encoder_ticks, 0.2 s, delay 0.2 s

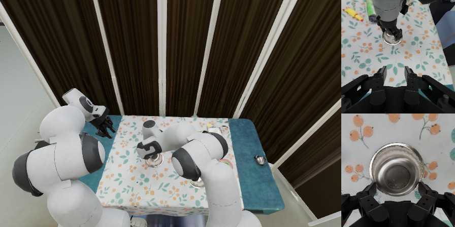R joints 30 35 8 -111 -7 145 129, 490 125 36, -1 0 -100, -75 66 1, 85. L joints 4 3 20 -121 -26 106 84, 479 356 264, -6 -48 -88, -100 9 3, 38. Camera -123 -19 1113, 69 3 -73, 7 -100 3
2389,2441,2136,782,1965,3700,3511,85,2089,2080,2279,673,1751,3251,3009,38

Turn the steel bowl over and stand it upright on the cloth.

2388,2437,2136,778,1965,3700,3511,68,2089,2080,2279,673,1751,3251,3009,38
